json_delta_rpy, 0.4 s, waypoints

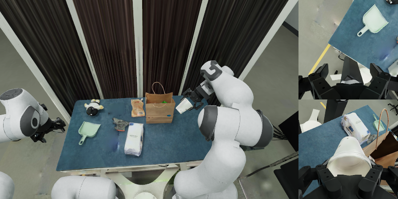R 491 -269 278, -22 67 -71, 64 64 41, 66. L 254 466 344, 0 0 -100, 60 -80 0, 85. Camera -116 -2 1090, 63 -3 -78, -3 -100 2

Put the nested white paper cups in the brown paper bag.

{"right": {"position": {"x": 33.4, "y": 42.9, "z": 59.3}, "rotation": {"roll": -8.0, "pitch": -7.5, "yaw": 13.4}}, "left": {"rotation": {"roll": 0.0, "pitch": 0.0, "yaw": 0.1}}}
